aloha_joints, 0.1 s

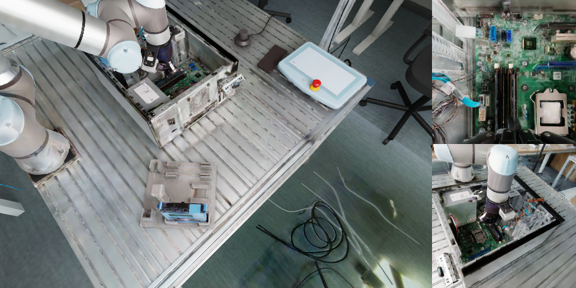R joints 68 -81 123 -133 -89 159, 478 -44 65, 0 0 -100, 0 -100 0, 3. Camera 195 -617 728, 31 33 -89, 74 -67 0
[1.194, -1.412, 2.141, -2.315, -1.559, 2.779, 0.03]

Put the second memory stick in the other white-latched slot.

[1.196, -1.407, 2.142, -2.321, -1.559, 2.780, 0.00]
